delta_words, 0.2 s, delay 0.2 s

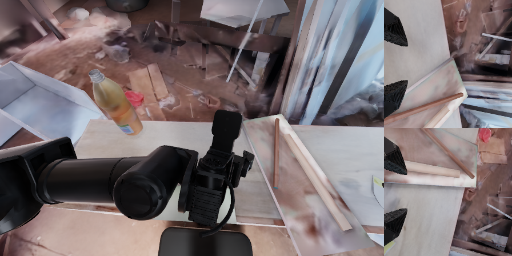R 473 400 86, -16 74 65, 97 0 24, 56. L 107 423 192, 39 70 60, 90 -16 -40, 56. Camera 560, -5 83 55, 100 6 0

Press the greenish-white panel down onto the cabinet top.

R right 0 tipaway 0 open 1 L left 12 up 4 near 3 tipaway 1 tipleft 1 open 1
